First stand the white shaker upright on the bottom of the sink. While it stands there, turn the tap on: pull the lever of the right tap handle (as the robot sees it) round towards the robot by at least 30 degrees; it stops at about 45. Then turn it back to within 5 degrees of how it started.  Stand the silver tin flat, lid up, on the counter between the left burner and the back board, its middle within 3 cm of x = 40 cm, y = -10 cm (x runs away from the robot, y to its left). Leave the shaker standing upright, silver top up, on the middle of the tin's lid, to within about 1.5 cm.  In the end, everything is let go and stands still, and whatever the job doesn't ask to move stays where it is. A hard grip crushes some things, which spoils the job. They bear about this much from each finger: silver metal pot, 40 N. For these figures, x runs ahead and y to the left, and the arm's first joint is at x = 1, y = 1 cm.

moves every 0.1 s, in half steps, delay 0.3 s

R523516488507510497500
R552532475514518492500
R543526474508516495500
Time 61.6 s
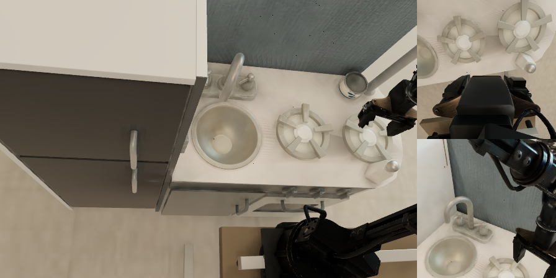C566 R605633311496599487403499523056

R547528472509518496500
R556540473514522492500
R553540466510522494500
R553538466512522496500
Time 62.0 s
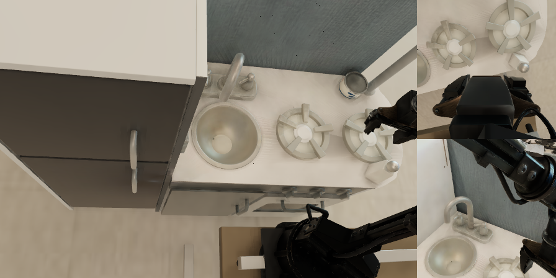C566 R610636309500600494405502531056

R551538470513522494500
R547534468510520494500
R533524476505512499500
R528522480504510498500
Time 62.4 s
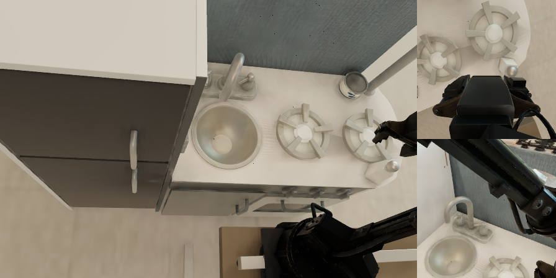C566 R619643306505600504410502545056

R528524484505510496500
R524524484504508498500
R521520485503508499500
R520516486504508498500
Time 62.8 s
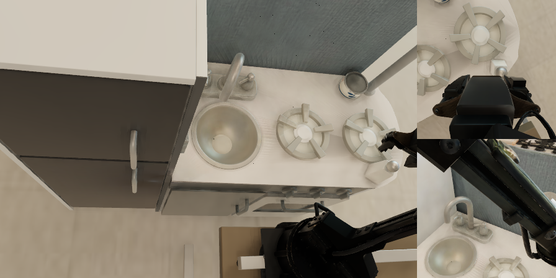C566 R624647303507599509415502552056

R522516487504506498500
R522516487504504498500
R520516486502506497500
R517512487501506498500
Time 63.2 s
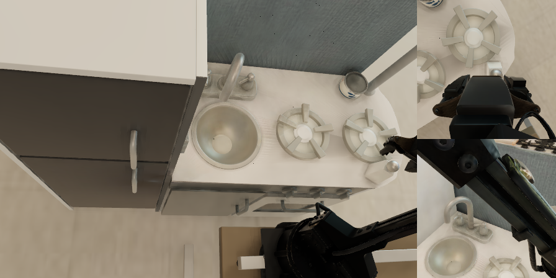C566 R627650302509599511417501556056

R514508492
R511506493
R511504493
R511504493
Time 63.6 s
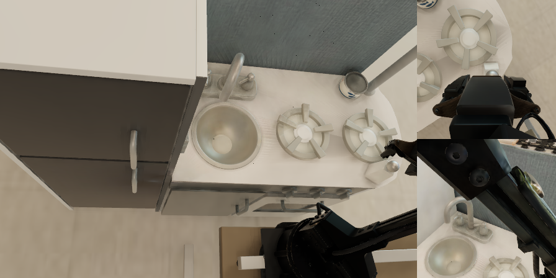C566 R628652301509599512418500558056

R512502496
R508504495
R505502496
hold
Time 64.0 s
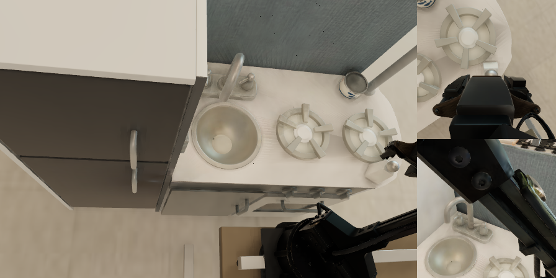C566 R629652301509599512419500559056

hold
R507516497
R508528498501498498500
R503528495
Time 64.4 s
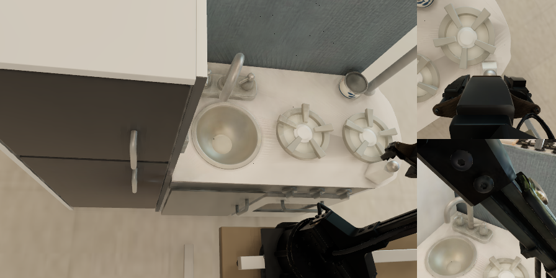C566 R629652300509599512419501558056

R502528492
R507524492
R507524492
R507522492
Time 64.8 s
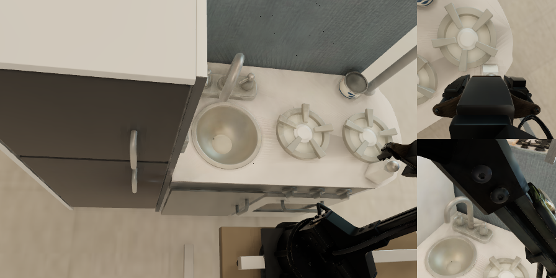C566 R629656302510599513417501556056

R507520492
R507520492
R508522491
R506516490
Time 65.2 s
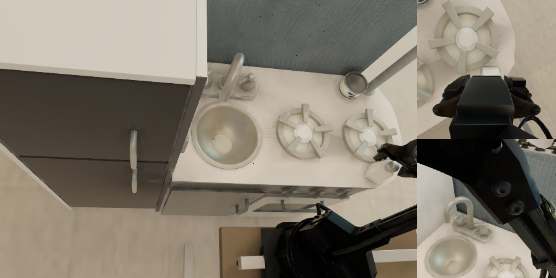C566 R630659302510599513417501556056

R506510490499502502494
R507506488499504502494
R504508489499506502488
R504508489499504502488
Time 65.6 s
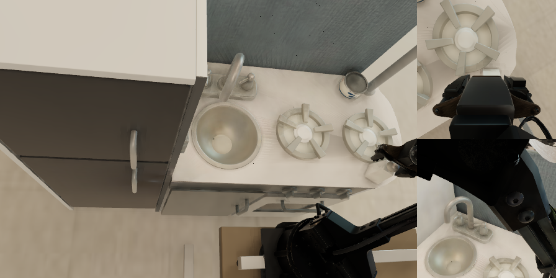C566 R630661303510599514417501555055

R507506488499504502488
R504506489499504502488
R503506490499504502488
R501506491498504503488
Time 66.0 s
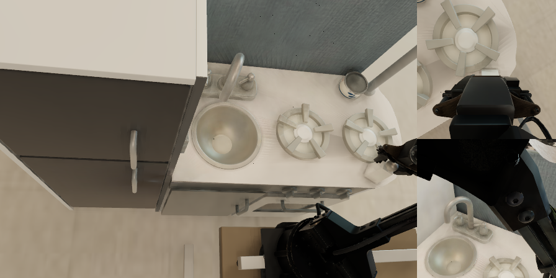C566 R630661303511598514416501555039

R502504492499502502488
R501506494499500502494
R501504494499504502494
R501504494499504502494
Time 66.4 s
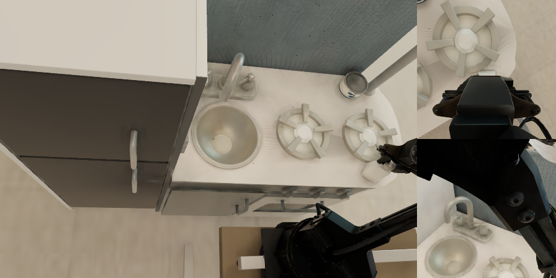C566 R630661303511598514416501555028

R503504495499502502504
R501504494
R503502495
R503504495
R503504495
R503504495
R501504494
R500474493500492500500
R499448490500480500500
R478438498500474500500
R463430511503472495500
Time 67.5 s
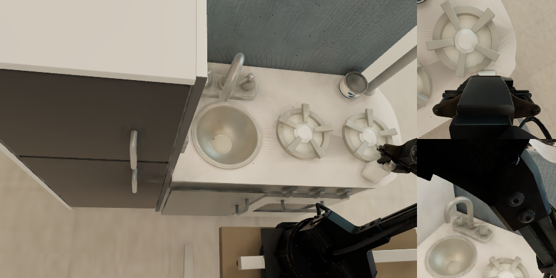C566 R630661303510598514416501554028

R451442524505470491500
R500500500500500500500
R500500500500500500500
R483494509500486500500
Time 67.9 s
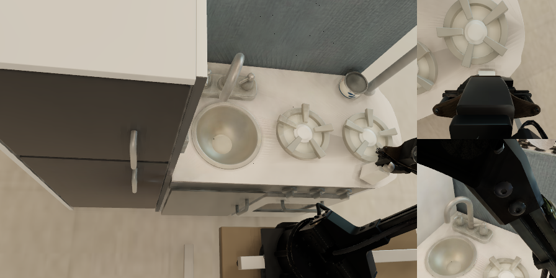C566 R626658301504599512410499543028

R503502502500494500500
R504492509
R499494509
R499494506
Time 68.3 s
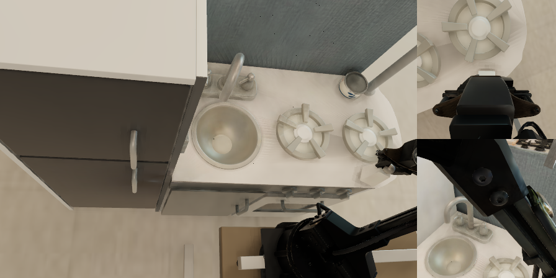C566 R626657300504599512409499541028

R496496507
R496496507
R497496505
R497496505
R498498503
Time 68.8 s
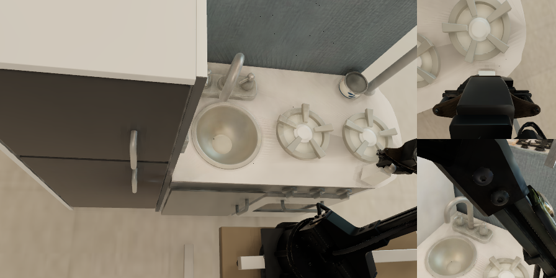C566 R626656300504599512409499540028

R498498503
R483478525501486498500
R466458545501476498500
R447458554502468497500
R433462558504462493500
R433474546502464497500
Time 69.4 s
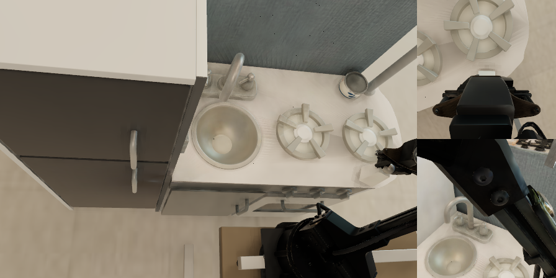C566 R624656300501599511408497540028

R426486535501466498500
R419492531502466497500
R416494531502464497500
R417492534505464496500
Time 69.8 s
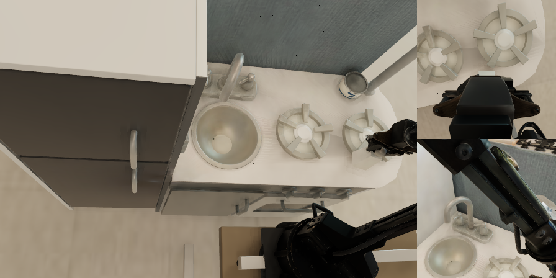C566 R616651308501599513403497524028

R413494532504464498500
R414494530504466498500
R414494530505466496500
R411494528504464498500
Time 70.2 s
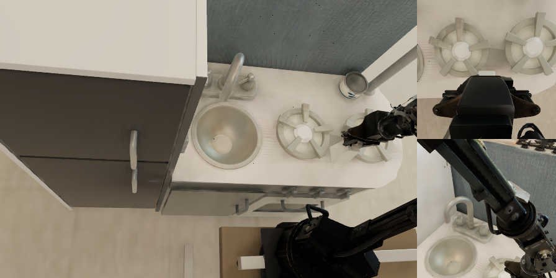C566 R602651311498599512400498504028

R412494527504464498500
R414496528505466499500
R410496526505466499500
R412496522504466498500
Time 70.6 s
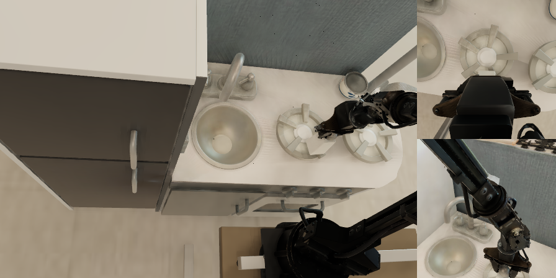C566 R589652315496599512401498484028

R411500517504464498500
R409504516504462498500
R421504511503466499500
R421512500503468499500
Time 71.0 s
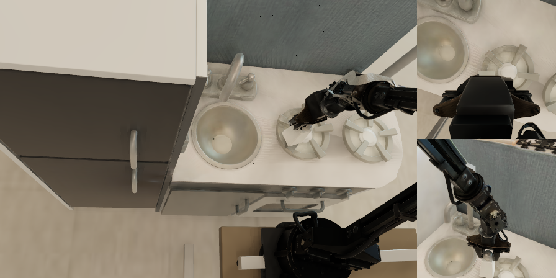C566 R575652320494599513406499466028

R419516496505468499500
R415518491503468499500
R419530487503470499500
R427538486503472499500
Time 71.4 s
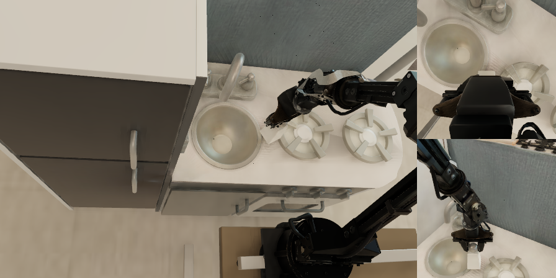C566 R563654321493599513413500450028

R438536484500474500500
R456520488500482500500
R469518498503490499500
R472522504504492500500
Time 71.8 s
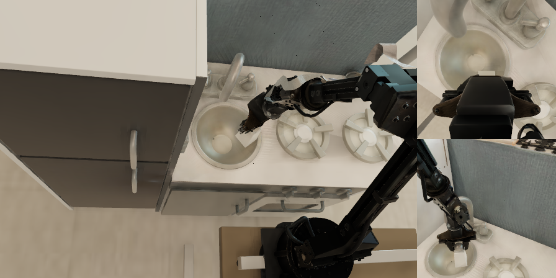C566 R551661319491599512422500438028

R474522505503492499500
R475516506503494499500
R476512505504494500500
R476508505504494500500
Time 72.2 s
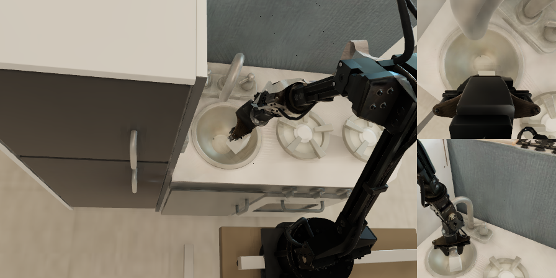C566 R548667318491599510424499435028

R479508504504492500500
R477506507504492500500
R478506506504494500500
R479502504504492500500
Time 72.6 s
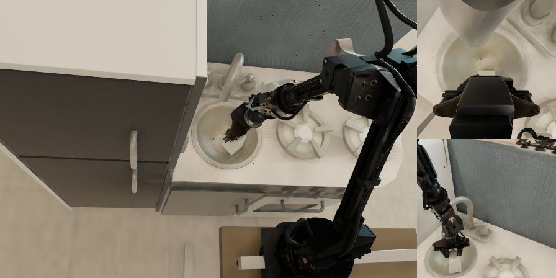C566 R547670319491599510424499435028

R482498503504494500500
R484494504505494499500
R484494504505494499500
R484494504504492500500
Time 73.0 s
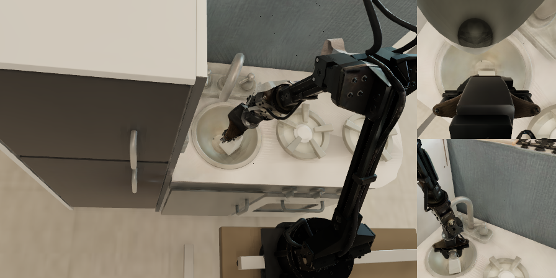C566 R546672319490599509424499435028

R483492506504492500500
R489494503
R492496502
R497498501
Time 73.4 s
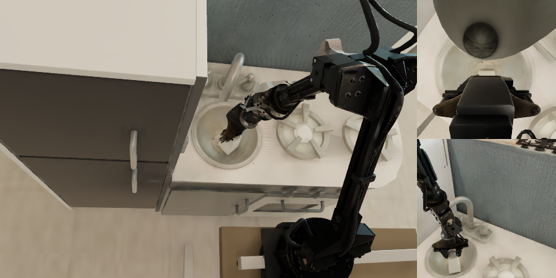C566 R545672319490599510425499434028

hold
hold
hold
R497502505502500501500
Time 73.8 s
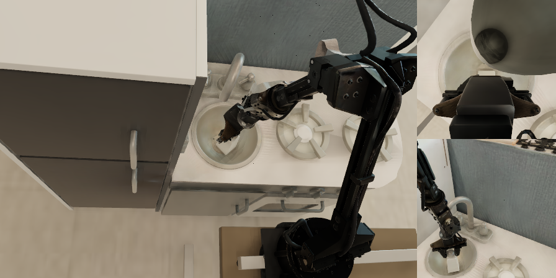C566 R544672319490599510426500433028

R493506508
R492510509503500502500
R490512508
R495512501500502500500
R500512500502502501500
R503512499502502504500
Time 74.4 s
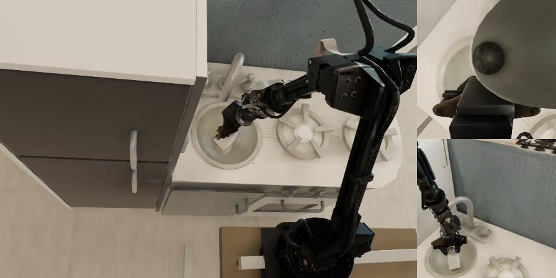C566 R542672322489598513426501432028

R505510496499502502521
R505506496498504499521
R505504496498502499513
R505504496
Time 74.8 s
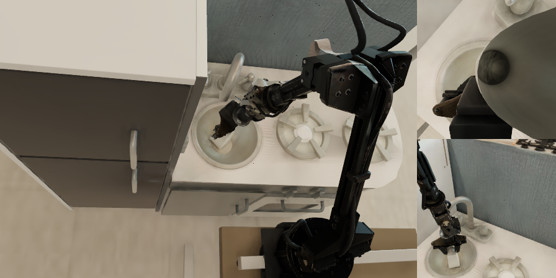C566 R541674323487598516427501432031

R506506494
R502506492
R502502497
hold
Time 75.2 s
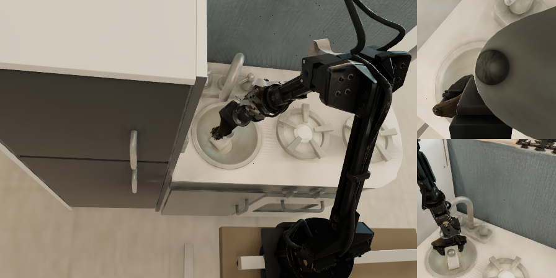C566 R541674323487598516427502432048

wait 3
R509474493
R515448486
R520444491502506501500
R522454499501512503500
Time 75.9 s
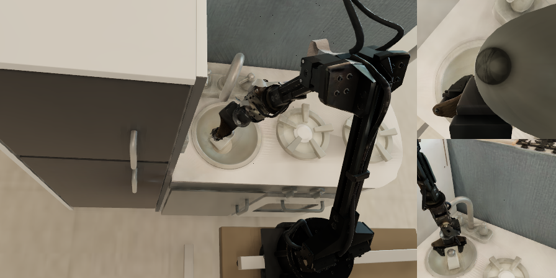C566 R542674322488598515427502432048

R524470498495524504500
R525476501495534504500
R527480502493534503500
R528482503493534503500
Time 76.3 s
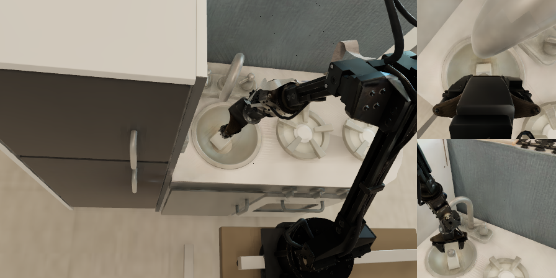C566 R545665321488598516423501437048

R530480508495536504500
R530480508495536504500
R529482510495536504495
R527482509495534504495
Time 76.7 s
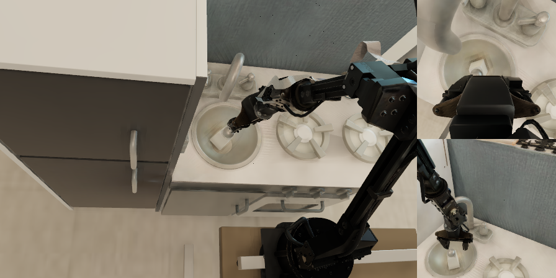C566 R549662321490598514409496459048

R524482514495534504500
R524482519496536502500
R522484522496536502500
R517484522497536505500
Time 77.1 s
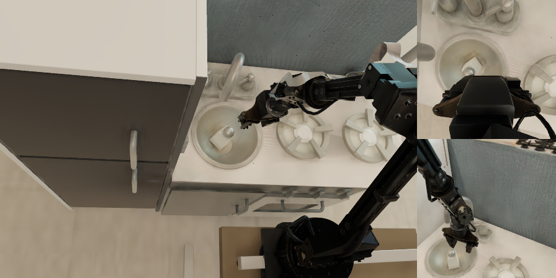C566 R554659321490599511402492484044

R516484524498534503500
R516486524496536502500
R512486526496534502500
R511488528495534504500
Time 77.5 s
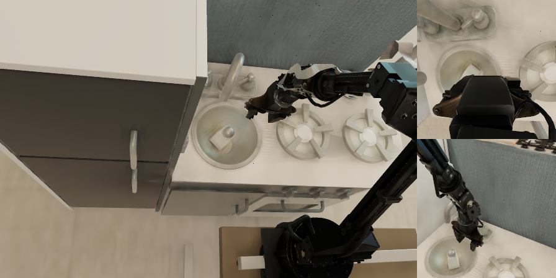C566 R557657325491599509401490512044

R509490528495534504500
R506494529496534502500
R502498527495534504500
R501498529493534503500
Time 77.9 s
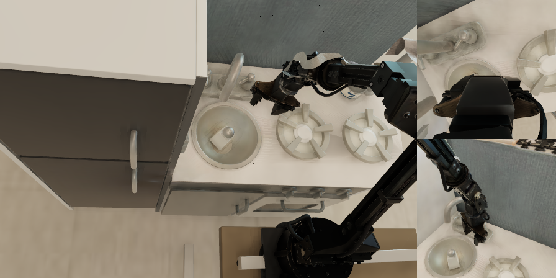C566 R558654330490599509408488537044

R499496532493536503495
R498496531493534503495
R498496531495532504500
R498498531496532502500
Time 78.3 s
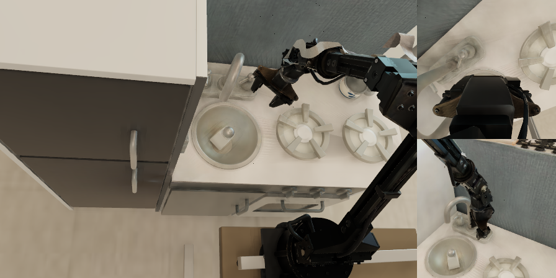C566 R558653336490599507422488561042

R496498530493534503500
R494498529493532503500
R494502526493532503500
R493504524495532501500
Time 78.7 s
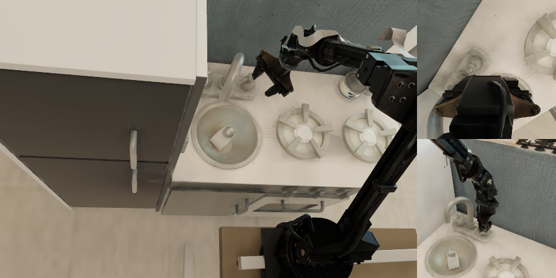C566 R557653343489599506442489580039

R491510515497518501500
R489514510
R487514506
R484512507
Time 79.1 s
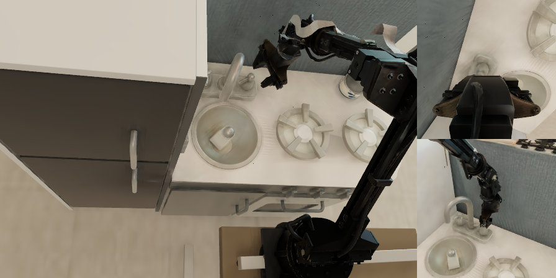C566 R557653348488599505463491593039

R484510507
R485508510
R487508511
R489506510
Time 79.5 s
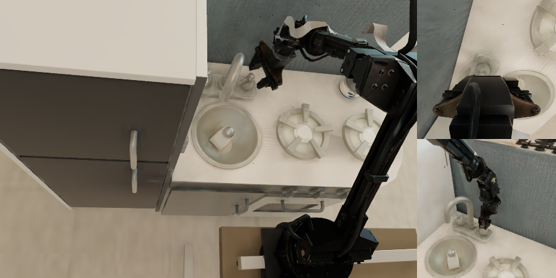C566 R555656349488599503464493593039

R492502505
R495500504
R495500504
R495498504
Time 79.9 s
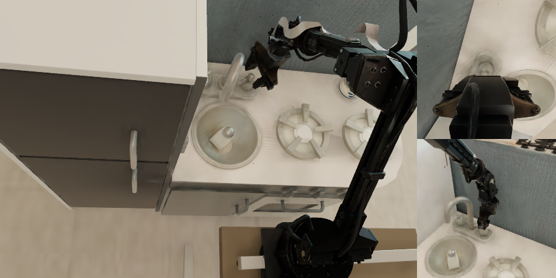C566 R554658349488599503464493593039

R495500504
R495498504
hold
hold
hold
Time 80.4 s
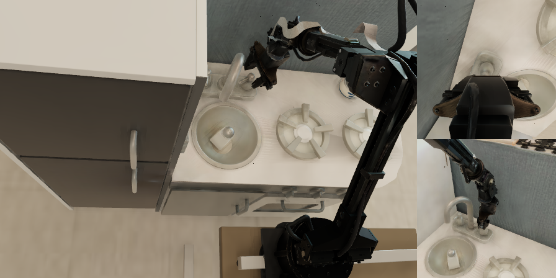C566 R553658350488599503464492593039

R498508503
R498516503
R497518501
R498516503
R498512503
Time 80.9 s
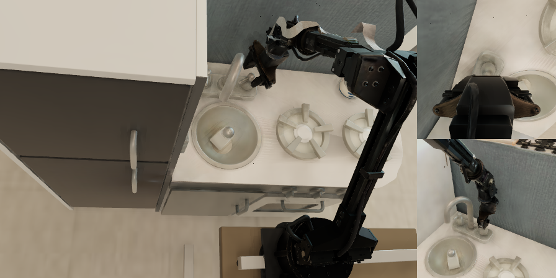C566 R553658351488599504464492593039

R499508502
R498508499
R498504499499500502494
R501502498499500502494
